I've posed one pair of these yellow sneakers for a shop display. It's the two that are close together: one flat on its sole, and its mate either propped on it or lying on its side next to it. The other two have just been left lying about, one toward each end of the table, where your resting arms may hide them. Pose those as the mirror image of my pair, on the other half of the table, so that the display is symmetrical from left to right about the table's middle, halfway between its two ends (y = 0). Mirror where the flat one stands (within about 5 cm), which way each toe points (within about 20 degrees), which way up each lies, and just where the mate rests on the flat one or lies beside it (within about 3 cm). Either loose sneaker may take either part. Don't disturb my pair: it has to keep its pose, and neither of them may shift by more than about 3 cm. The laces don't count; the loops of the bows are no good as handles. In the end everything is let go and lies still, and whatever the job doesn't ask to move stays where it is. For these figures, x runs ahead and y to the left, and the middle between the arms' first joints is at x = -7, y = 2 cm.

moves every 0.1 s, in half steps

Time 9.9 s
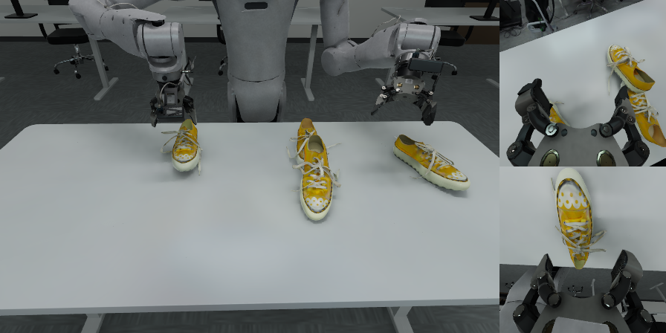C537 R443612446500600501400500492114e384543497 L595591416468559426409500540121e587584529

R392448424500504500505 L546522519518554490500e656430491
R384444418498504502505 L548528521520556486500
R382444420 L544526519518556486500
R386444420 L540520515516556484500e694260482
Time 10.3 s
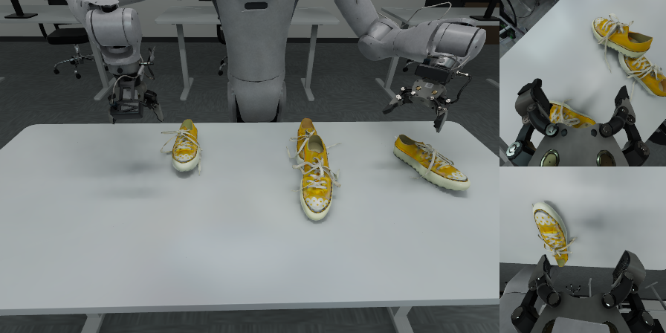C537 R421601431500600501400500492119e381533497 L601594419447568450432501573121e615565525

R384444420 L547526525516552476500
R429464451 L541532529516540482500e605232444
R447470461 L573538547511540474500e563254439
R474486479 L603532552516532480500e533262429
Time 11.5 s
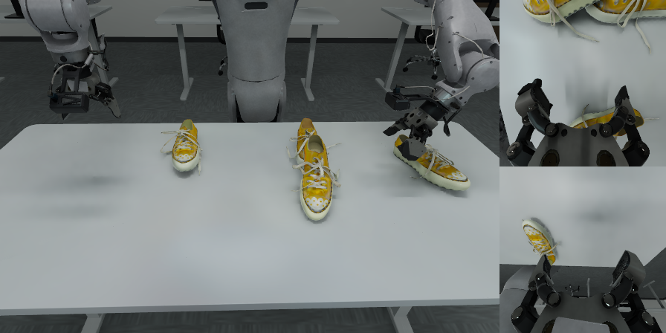C537 R403592418499600500400499494119e382521493 L600613422446584498512510599121e622516489

L712456582505614434500e443406439
L659466563501598446500e465434471
Re502472498 L583494528493568468500
Re502470498 L536520521488558484500
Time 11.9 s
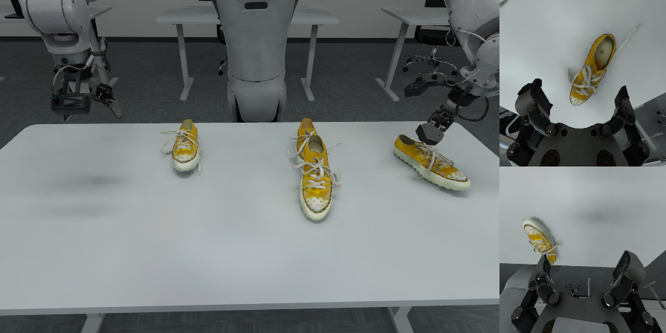C537 R403592419500600500400500494119e382520493 L627610432482597517571500571121e616504483

R496496498 L536522519486558486500
L536520519488548490500
L534518519490538494500
L520510512494520496500
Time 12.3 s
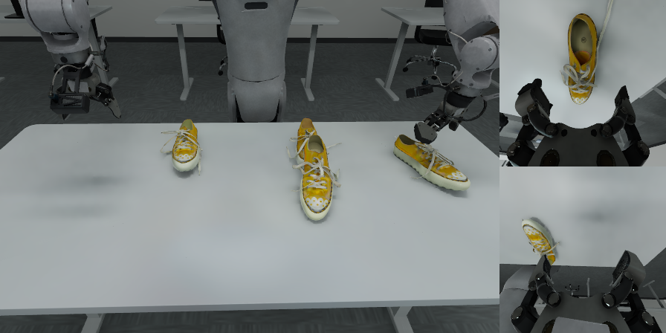C537 R403592419499600500400499494119e382518493 L633614435494599513590500544121e618502486

Re502482498 L506502506
Re502484498
hold
hold
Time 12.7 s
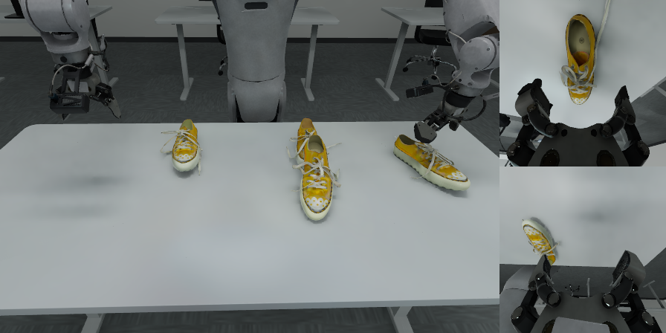C537 R403592419499600500400499494119e382516493 L633614435494599513590500544121e619501487

hold
hold
hold
hold
hold
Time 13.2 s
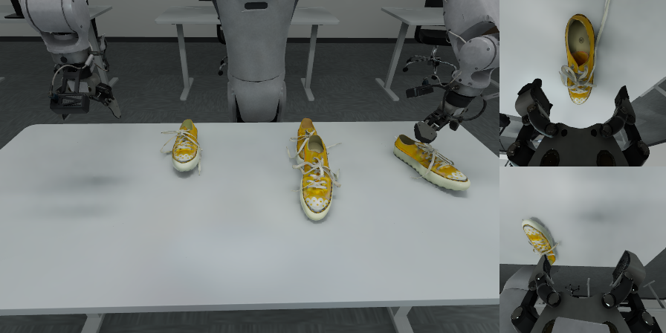C537 R403592419499600500400499494119e382516493 L634614435494599513590500544121e619502486

hold
L504522482494500498500
L507542464490500496500
L503566466488502494500
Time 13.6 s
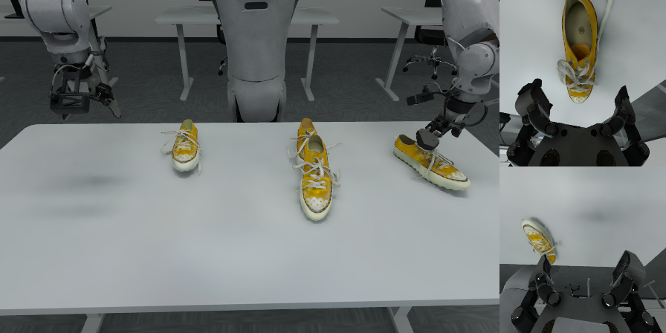C537 R403592419499600500400499494119e382516493 L635617432496600508590500544121e618504485

L501578472484502492500
L498578492490502496500
L494570502496502498500
L496556500
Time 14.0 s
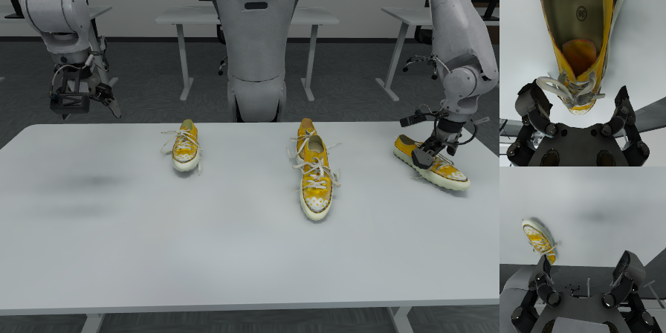C537 R403592419499600500400499494119e382516493 L636632428501600500590499543121e616513482

L494546500
L496524500500500502460
L496510500500500502460
L496502498500500500460
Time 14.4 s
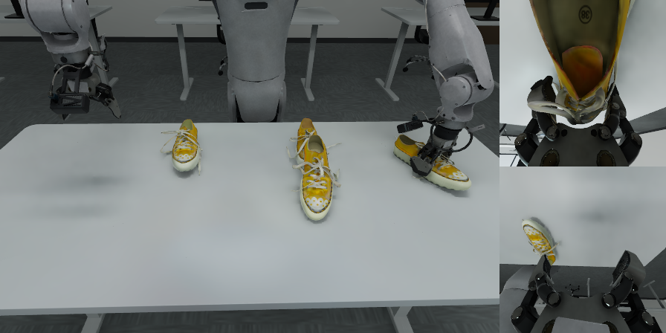C537 R403592419499600500400499494119e382516493 L635637428500600500591500542092e615517480

L500502502500500500460
L500502502500500500460
L500502500500500500460
L498482500
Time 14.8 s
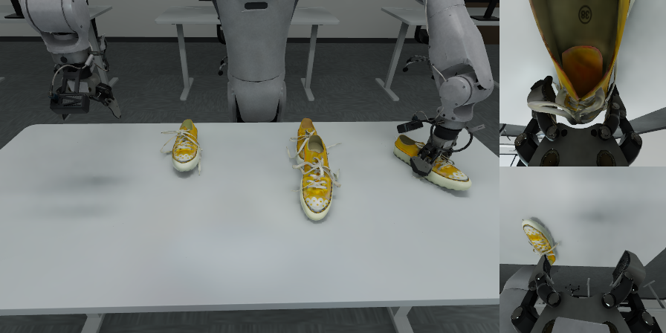C537 R403592419499600500400499494119e382516493 L635637428500600500591500542092e615516481

L498462502
L500434498
L500416494
L500442492
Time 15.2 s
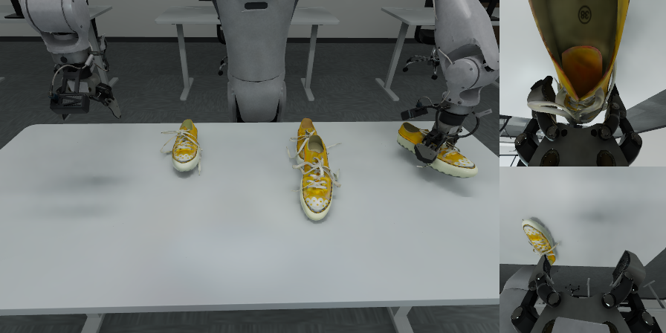C537 R403592419499600500400499494119e382516493 L635626429501600501591499542092e618508484

L498478492e510492512
Le506506506
L496500498
hold
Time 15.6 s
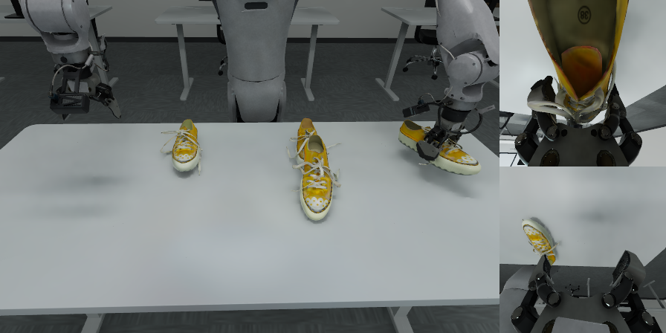C537 R403592419499600500400499494119e382516493 L635624428500600500591500542092e619507486

hold
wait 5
L476474506500490500490
L452448511500480500490
L418430510498472502490
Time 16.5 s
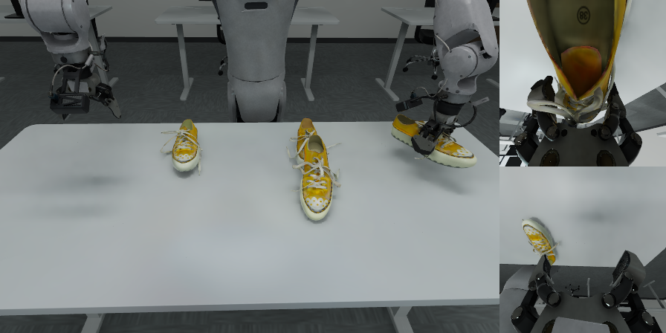C537 R403592419499600500400499494119e382516493 L629618431501600501585499552091e621502489

L400426514498466502490
L384444520498462502490
L378460521498460502490
L374474523498460504490
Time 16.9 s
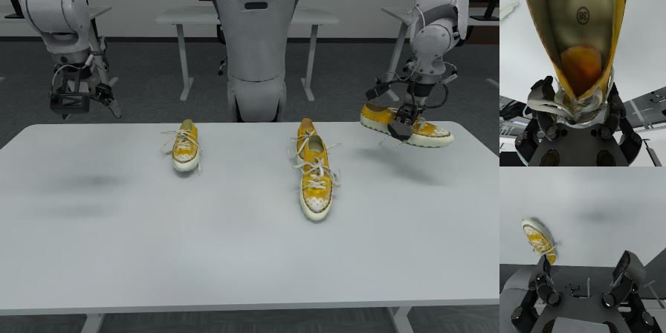C537 R403592419499600500400499494119e382516493 L607608435501600501565499576091e623497495

L374480525498458502490
L377488529500456502490
L377492533500454502490
L375494535502448500490e451458447
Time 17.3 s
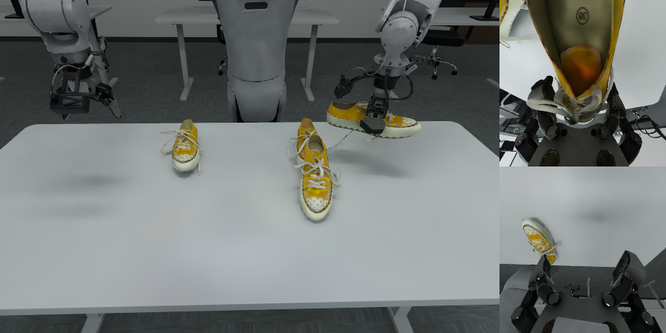C537 R403592419499600500400499494119e382516493 L585606439499600499538501592091e622498493

L369496539504444498490e435452435
L375496541504442496490e433462435
L379498543504444496490e437480441
L385500536502454498490
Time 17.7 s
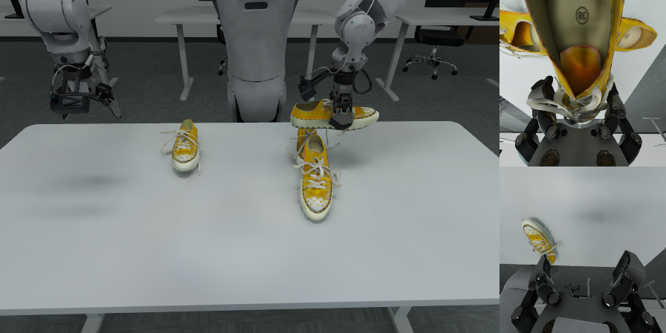C537 R403592419499600500400499494119e382516493 L560605445500600499497501600091e610493482

L391502532502456498490
L389504532502456500490
L387508532502454500490e443534449
L385512534502454500490e441548449
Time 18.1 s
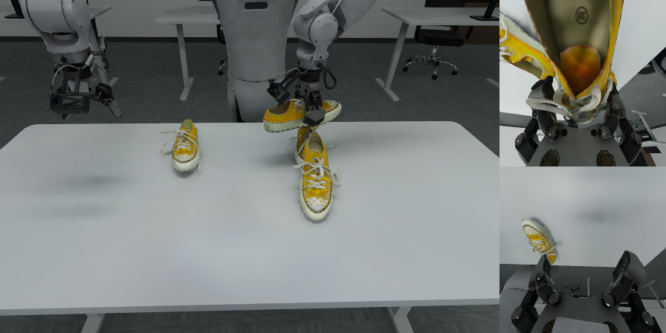C537 R403592419499600500400499494119e382516493 L538606451501600499460501592091e598496471

L381514536502456502490
L381518534502458502490
L381524534502458502490
L383542532502460502490
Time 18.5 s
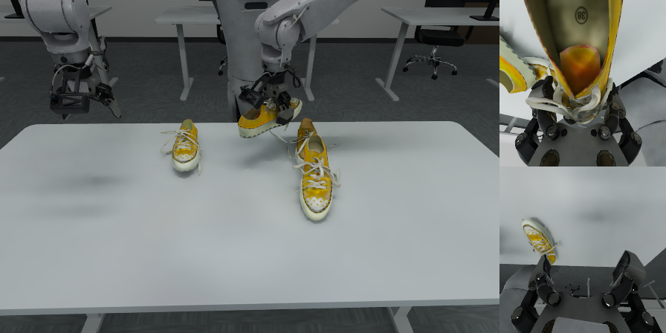C537 R403592419499600500400499494119e382516493 L518609456500600499435501576090e585505463

L387556532502460500490e415598474
L407574530504464500490e428608487
L421586530504470504490
L452586521502478502490
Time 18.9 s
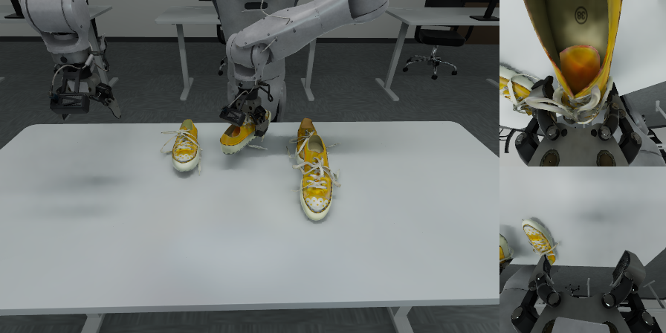C537 R403592419499600500400499494119e382516493 L499623459500600499417501556090e570525460

L472578519504484500490
L488562510502492498490
L496552508
L500528506
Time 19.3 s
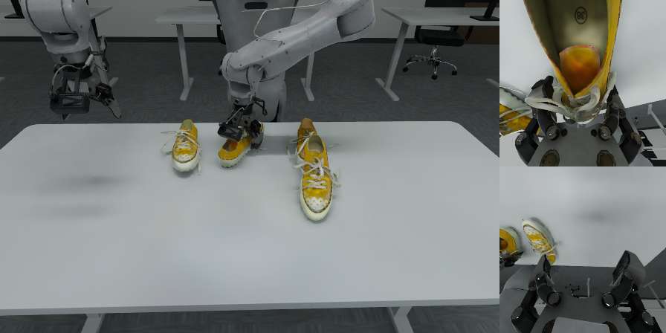C537 R403592419499600500400499494120e382516493 L495636461500600500413500550090e565535462

L500510504
L500508504
L500508504
L502508504
L502506504
L502506504
L500508504
L500508504
L502506504
L502506504500500500528
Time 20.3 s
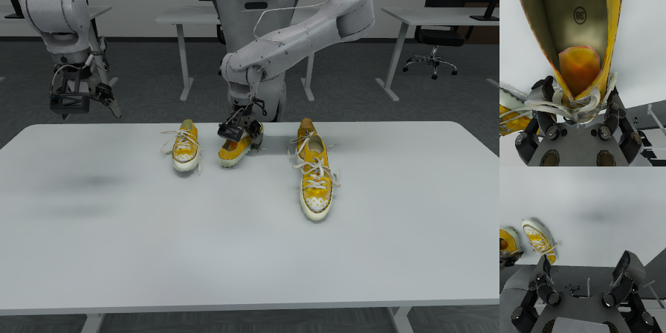C537 R403592419499600500400499494120e382516493 L495636461500600500413500549092e565536462

L502506504500500500528
L502506506502502500523
L502504502502502500506
hold
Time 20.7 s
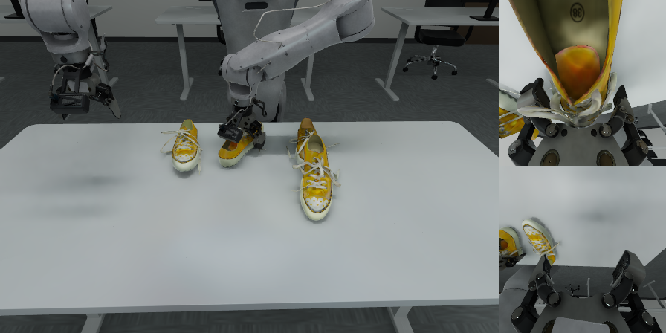C537 R403592419499600500400499494120e382516493 L495637462500600500413500550116e565536462

hold
hold
L500482502
L500464502
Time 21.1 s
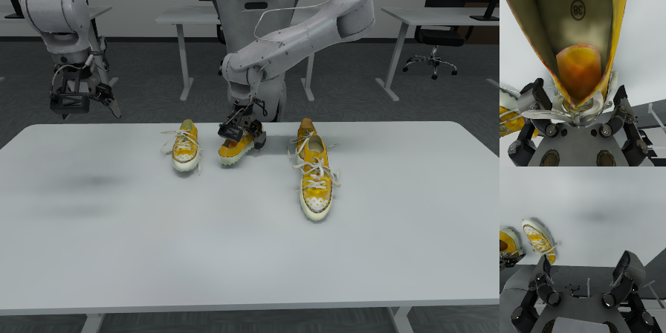C537 R403592419499600500400499494120e382516493 L496635462500600501413500550116e565535462

L498436498
L498420496
L496408494
L496404496
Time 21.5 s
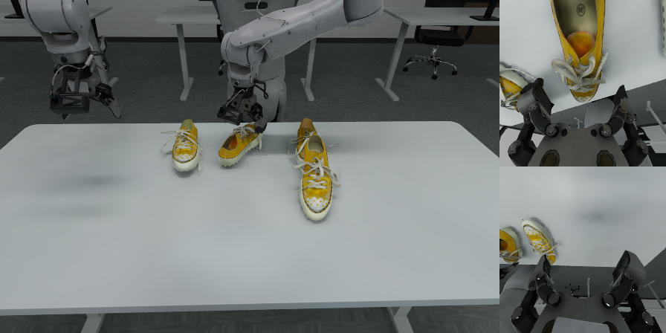C537 R403592419499600500400499494120e382516493 L496620462501600501413500550116e568526460

L496438496
L496476496e498476498
Le496488498
hold
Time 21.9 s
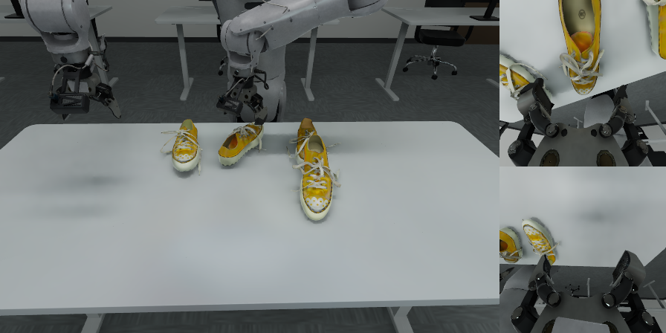C537 R403592419499600500400499494120e382516493 L496615462500600501413500549116e569521460

hold
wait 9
R526506511498486498500 L532490487
R553512525496472498500 L566478477
R575518538496456498500 L603464460
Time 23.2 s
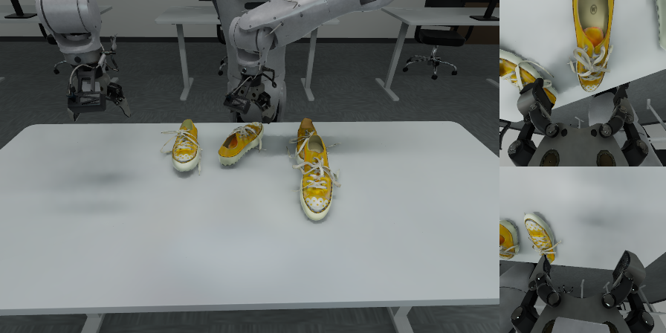C537 R408593420500600498401500485120e382516494 L501613460499600501414499551116e574518460

R583520544496446498500 L617458456
R583520544494442498500 L625456451
R577520542494442498500 L625454451
R573520543496442496500 L625454453
